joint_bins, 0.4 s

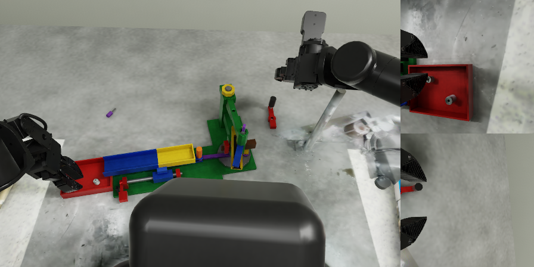R joints -100 -44 103 -88 -134 21 -56, 652 -220 190, 63 -9 -77, -14 -99 0, 53. L joints -127 89 -138 -124 -156 -40 57, 354 358 86, 6 -25 -97, 98 21 0, 23. Camera -20 18 833, 59 2 -81, 4 -100 0

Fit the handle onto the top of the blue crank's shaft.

174 118 152 97 195 71 160 130 128 128 128 128 128 128 128 57
